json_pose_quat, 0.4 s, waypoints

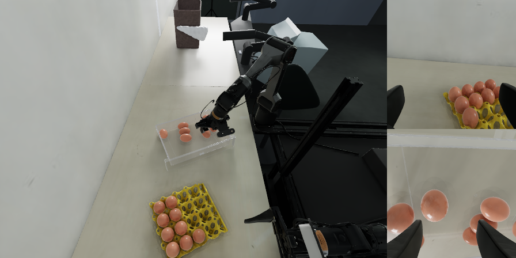R 288 -169 103, 26 -22 -94, 87 47 13, 53. L 185 309 224, 99 8 -12, 9 -99 5, 98. Camera 330 399 736, 3 -66 -75, -100 -5 0
{"right": {"position": [0.288, -0.169, 0.103], "rotation": [0.173, 0.512, 0.841, -0.028], "gripper": 0.053}, "left": {"position": [0.185, 0.309, 0.224], "rotation": [0.010, -0.748, -0.051, -0.662], "gripper": 0.098}}

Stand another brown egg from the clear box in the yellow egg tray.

{"right": {"position": [0.287, -0.187, 0.092], "rotation": [0.149, 0.495, 0.851, -0.088], "gripper": 0.055}}
